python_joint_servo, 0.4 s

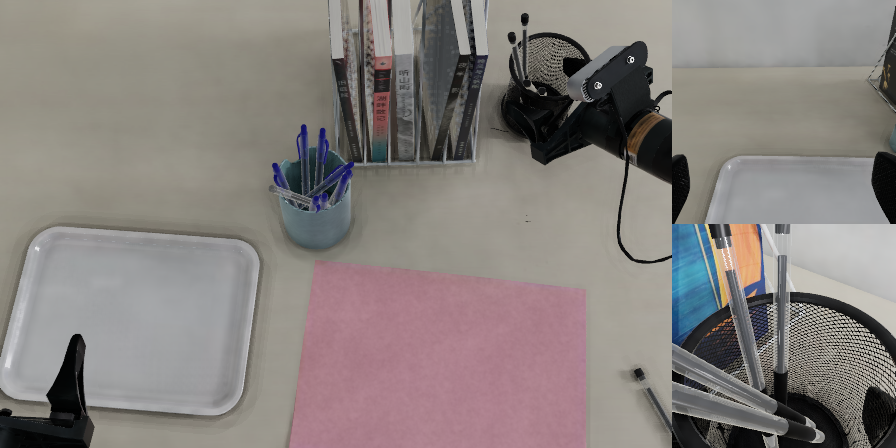R joints -8 129 -68 -66 -48 35, 518 -220 60, 70 57 -42, 63 -78 -1, 83. L joints -4 2 0 0 19 -1, 181 285 183, 96 -5 -26, -5 -100 0, 100. Camera 3 -4 853, 40 2 -92, 1 -100 -2
right.servo_j([-0.135, 2.247, -1.179, -1.158, -0.839, 0.616])
right.gripper.move(0.083)
left.servo_j([-0.072, 0.030, -0.004, 0.001, 0.324, -0.020])
left.gripper.move(0.100)

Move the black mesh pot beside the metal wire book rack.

right.servo_j([-0.129, 2.279, -1.192, -1.118, -0.839, 0.569])
right.gripper.move(0.077)
